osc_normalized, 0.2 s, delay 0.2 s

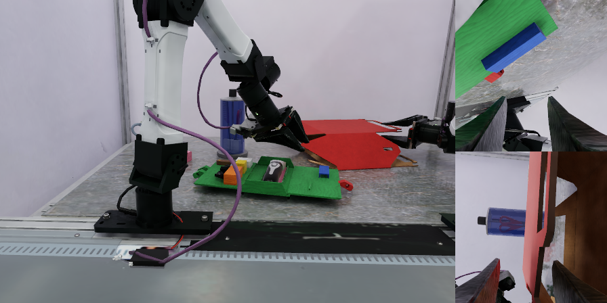R 497 -289 87, 68 73 1, 3 -1 -100, 36. L 265 12 96, 14 -57 -81, 72 -50 48, 28. Camera -551 157 300, 96 4 -26, 4 -100 0

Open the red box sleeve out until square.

[0.000, 0.000, -0.003, 0.003, 0.004, -0.001, 0.27, 0.110, -0.121, 0.024, -0.079, -0.162, -0.116, 0.36]
